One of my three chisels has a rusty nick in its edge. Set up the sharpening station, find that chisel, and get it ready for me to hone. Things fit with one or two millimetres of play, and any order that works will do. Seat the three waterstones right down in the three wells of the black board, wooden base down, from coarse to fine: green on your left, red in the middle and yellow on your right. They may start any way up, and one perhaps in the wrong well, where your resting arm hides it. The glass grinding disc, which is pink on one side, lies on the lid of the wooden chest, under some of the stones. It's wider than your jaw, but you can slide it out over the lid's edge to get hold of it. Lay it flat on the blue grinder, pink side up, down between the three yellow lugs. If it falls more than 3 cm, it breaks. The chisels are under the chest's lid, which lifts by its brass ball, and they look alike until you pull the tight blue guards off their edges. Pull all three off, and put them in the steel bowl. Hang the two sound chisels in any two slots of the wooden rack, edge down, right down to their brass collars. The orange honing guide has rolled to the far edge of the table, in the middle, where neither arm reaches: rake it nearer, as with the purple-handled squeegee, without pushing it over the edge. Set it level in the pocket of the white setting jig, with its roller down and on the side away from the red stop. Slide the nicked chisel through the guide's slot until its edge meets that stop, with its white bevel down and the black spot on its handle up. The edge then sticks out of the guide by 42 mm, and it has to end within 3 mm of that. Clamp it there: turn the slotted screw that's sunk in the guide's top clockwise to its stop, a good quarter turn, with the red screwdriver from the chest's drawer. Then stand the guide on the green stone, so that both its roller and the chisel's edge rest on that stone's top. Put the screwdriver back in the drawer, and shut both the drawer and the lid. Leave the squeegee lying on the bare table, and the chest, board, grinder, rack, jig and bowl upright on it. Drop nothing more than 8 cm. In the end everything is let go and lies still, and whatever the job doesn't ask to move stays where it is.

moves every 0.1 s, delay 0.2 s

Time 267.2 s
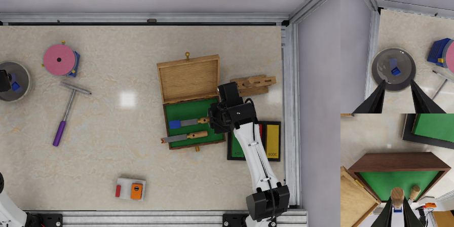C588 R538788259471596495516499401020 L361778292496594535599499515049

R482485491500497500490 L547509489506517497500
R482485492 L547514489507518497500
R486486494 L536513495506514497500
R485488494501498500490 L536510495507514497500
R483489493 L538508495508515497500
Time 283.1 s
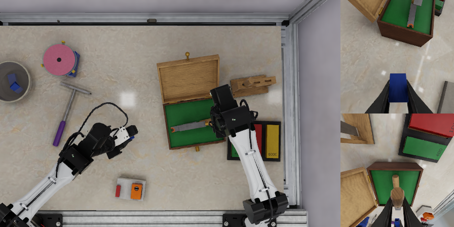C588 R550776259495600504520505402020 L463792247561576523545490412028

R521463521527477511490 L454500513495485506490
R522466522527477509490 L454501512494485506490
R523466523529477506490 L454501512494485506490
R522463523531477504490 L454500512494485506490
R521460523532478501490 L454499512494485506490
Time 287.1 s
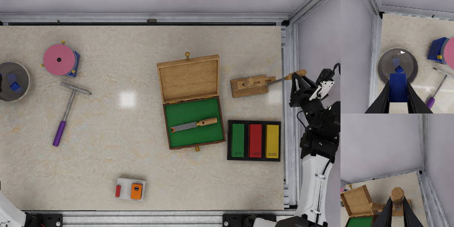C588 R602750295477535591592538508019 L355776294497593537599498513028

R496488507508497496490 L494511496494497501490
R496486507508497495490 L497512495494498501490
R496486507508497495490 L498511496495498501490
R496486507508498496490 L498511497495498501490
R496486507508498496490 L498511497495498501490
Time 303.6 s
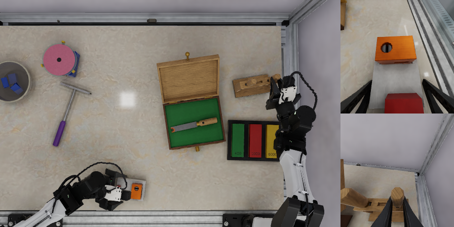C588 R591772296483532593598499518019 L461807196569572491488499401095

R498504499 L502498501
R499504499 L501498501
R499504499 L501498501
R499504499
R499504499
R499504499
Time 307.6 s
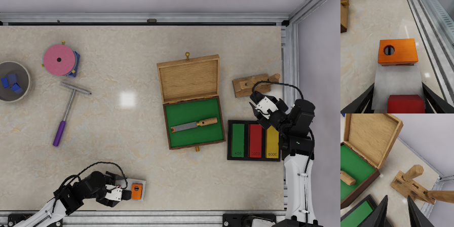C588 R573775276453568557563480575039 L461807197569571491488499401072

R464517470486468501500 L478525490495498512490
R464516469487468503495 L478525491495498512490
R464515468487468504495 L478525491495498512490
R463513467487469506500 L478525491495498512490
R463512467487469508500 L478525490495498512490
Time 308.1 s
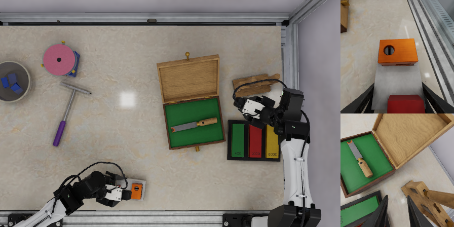C588 R562779271441575531532485594035 L461807197569571491488499401072

R464510467488471510500 L478525490495498512490
R468508468488474511500 L478525490495498512490
R472506469488478511500 L478525490495498512490
R480501475490485509500 L478525490495498512490
R482499478490488509500 L478525490495498512490
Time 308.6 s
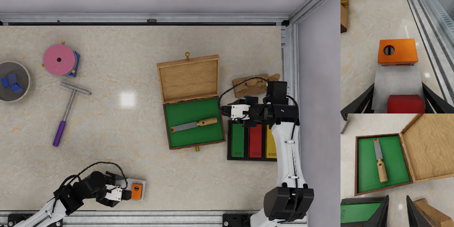C588 R552784266433574506499491600035 L461807197569571491488499401072

R484498479491490509500 L478525491495498512490
R484499481491491509500 L478525490495498512490
R483501481490491509500 L478525490495498512490
R483500481489492509500 L478525491495498512490
R484499483490492509500 L478525491495498512490
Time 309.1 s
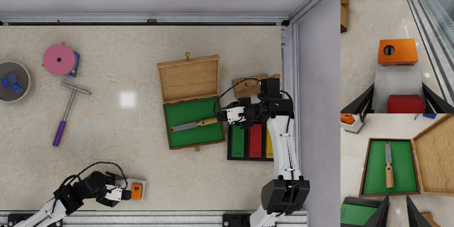C588 R549785263430572496487492599035 L461807197569571491488499401072

R485498482490493508500 L478525490495498512490
R488497484490495507500 L478525490495498512490
R490496485490497506500 L478525490495498512490
R492495487490499506500 L478525491495498512490
R493496487490500506500 L478525490495498512490
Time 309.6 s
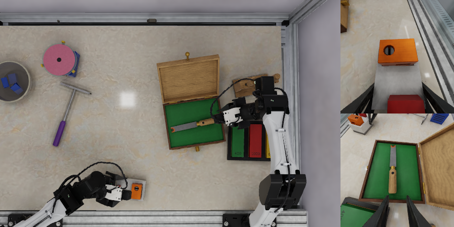C588 R546786261429570490479492597035 L461807197569571491488499401072

R493496487490500506500 L479524490495498512490
R493497488490501505500 L478525490495498512490
R494497488490501505500 L478525490495498512490
R496500488491500503500 L478525490495498512490
R497501489491500502500 L478525490495498512490
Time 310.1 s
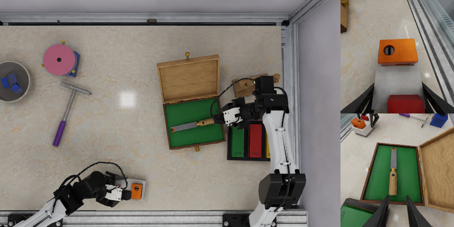C588 R545785261427567489479493597035 L461807197569571491488499401072

R499504490492500501500 L478525490495498512490
R500505491494500500500 L478525490495498512490
R500506492495500499500 L478525491495498512490
R501503497 L478525491495498512490
R501495503504500499500 L478525490495498512490
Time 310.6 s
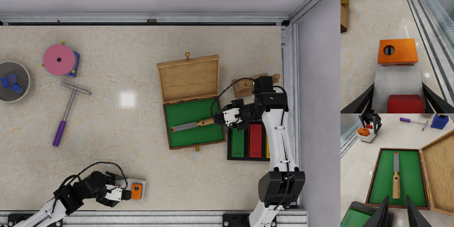C588 R544786257425564482479503598035 L461807197569571491488499401072

R502494506505500499500 L478525490495498512490
R502494506505500499500 L478525490495498512490
R502494506505500499500 L478525490495498512490
R502494505505500499500 L479525491495498512490
R502494505505500499500 L478525490495498512490
R502494505505500499500 L478525490495498512490
R502495504504500499500 L478525491495498512490
R502498503 L478524491495498512490
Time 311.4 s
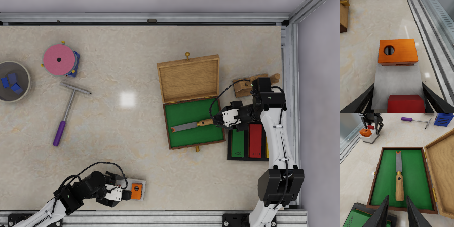C588 R544786257425564483479502598035 L461807197569571491488499401072

R502501502 L478525490495498512490
R501502501 L478525491495498512490
R501502500 L478525490495498512490
L478525490495498512490
L478525491495498512490
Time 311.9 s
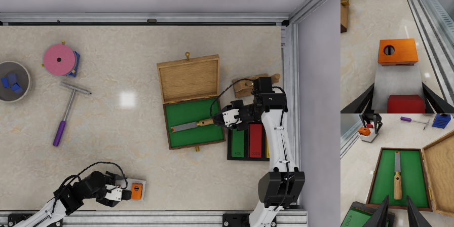C588 R544785258426565484479499598035 L461807197569571491488499401072

R495509499 L478525491495498512490
R491515499 L479525490495498512490
R488519498 L478525490495498512490
R488516496 L478525490495498512490
R487514496 L478525491495498512490
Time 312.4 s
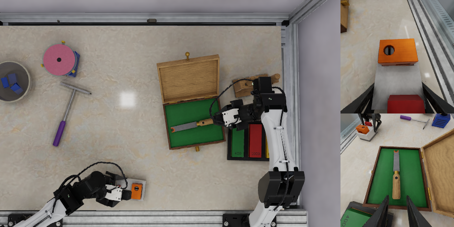C588 R543787258426565485478498598035 L461807197569571491488499401072

R489513496 L478525490495498512490
R489513496 L478525491495498512490
R488512496 L478525490495498512490
R489510496 L478525490495498512490
R489510496 L478525490495498512490
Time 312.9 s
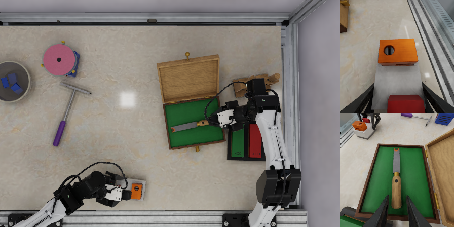C588 R540791258426566485478498598035 L461807197569571491488499401072

R489509495 L478525490495498512490
R490507496 L478525490495498512490
R491506495 L478525491495498512490
R493504496 L478525490495498512490
R494503495 L478525490495498512490
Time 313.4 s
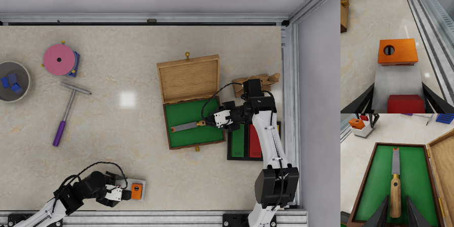C588 R538793258426566485478498598035 L461807197569571491488499401072

R494502495497500501500 L478525491495498512490
R494502495497500501500 L478525491495498512490
R495502495 L478525491495498512490
R496501496 L478525490495498512490
R498500498 L478525490495498512490
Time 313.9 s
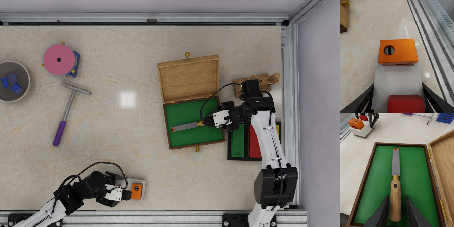C588 R537794257427566484478499598035 L461807197569571491488499401072

L478525491495498512490
L478525490495498512490
L478525490495498512490
R499499500500500501465 L478525490495498512490
R500499501500500501465 L478525490495498512490
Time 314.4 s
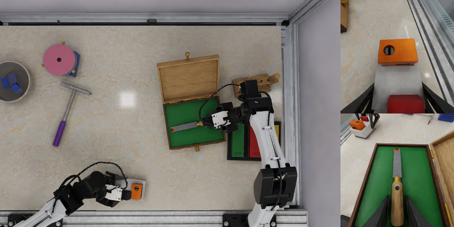C588 R537794257426566484478500598035 L461807197569571491488499401072

R500500500500500501480 L478525491495498512490
R500500500500500501481 L478525491495498512490
R500500500500500501480 L478525490495498512490
R499479497 L479525490495498512490
R499459493500501500490 L479524491495498512490
R494456480500504500490 L478525491495498512490
R488456469501507501490 L478525491495498512490
R485467459500508502490 L478525490495498512490
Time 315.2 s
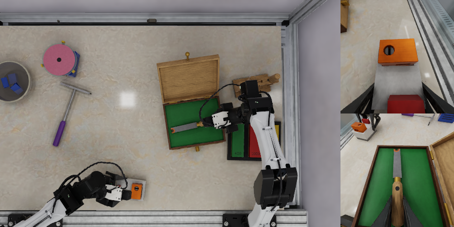C588 R537790256426565484479500598020 L461807197569571491488499401072

R482484458499509503490 L478525490495498512490
R482497464500511503490 L478525491495498512490
R482505466500512503490 L478525490495498512490
R486502481502510503490 L478525490495498512490
R485501485504510504490 L478525490495498512490
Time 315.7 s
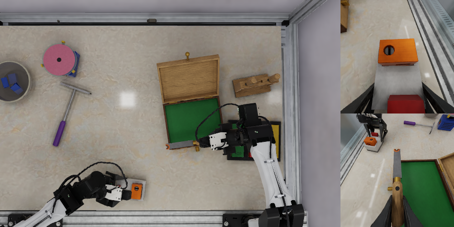C588 R532783235425565489488503599020 L461807197569571491488499401072

R484504485504510504490 L478525490495498512490
R483510474503511504490 L478525491495498512490
R485504482503508503490 L478525491495498512490
R485504487505510503490 L478525490495498512490
R485507489505511503490 L478525490495498512490
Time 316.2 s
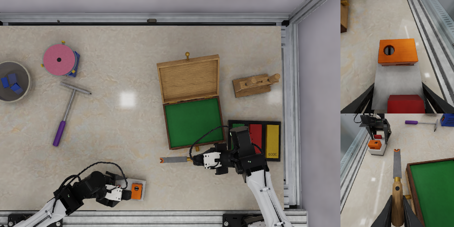C588 R526786221423563495497504600020 L461807197569571491488499401072

R485515478504512502490 L478525490495498512490
R489510487504510501490 L478525491495498512490
R489510494505512501490 L478525490495498512490
R488513496506514501490 L478525490495498512490
R487520487505514501490 L478525490495498512490
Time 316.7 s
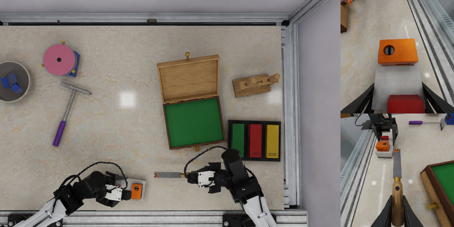C588 R522790209420561500504504600020 L461807197569571491488499401072

R486516481506516501490 L478525490495498512490
R485508486507519502490 L478525490495498512490
R488499500508518502490 L478525491495498512490
R488496501508520503490 L478525490495498512490
R488496499507522502490 L478525491495498512490
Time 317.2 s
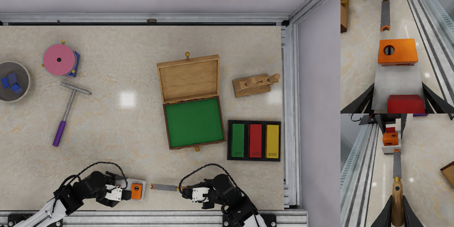C588 R518799192422562504510505599020 L461807197569571491488499401072

R487499488507523502490 L478525491495498512490
R488498488506523503490 L478525490495498512490
R491494505506525504490 L478525490495498512490
R491492513506526505490 L478525491495498512490
R490489515506525506490 L478525491495498512490
